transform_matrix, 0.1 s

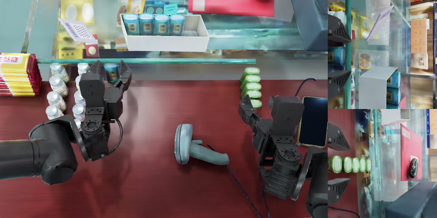R 468 -260 115, 81 -5 -58, -6 -100 0, 55. L 583 121 89, 91 0 -41, 1 -100 0, 56. Camera 149 2 868, 37 -3 -93, -1 -100 2
right matrix: 0.578 -0.060 0.814 0.468 -0.037 -0.998 -0.048 -0.260 0.815 -0.002 -0.580 0.115; gripper: 0.055
left matrix: 0.407 0.005 0.914 0.583 0.004 -1.000 0.004 0.121 0.914 0.002 -0.407 0.089; gripper: 0.056

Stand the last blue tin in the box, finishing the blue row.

right matrix: 0.578 -0.061 0.814 0.468 -0.037 -0.998 -0.048 -0.260 0.815 -0.002 -0.579 0.115; gripper: 0.056
left matrix: 0.407 0.007 0.913 0.584 0.004 -1.000 0.006 0.121 0.913 0.001 -0.407 0.087; gripper: 0.030
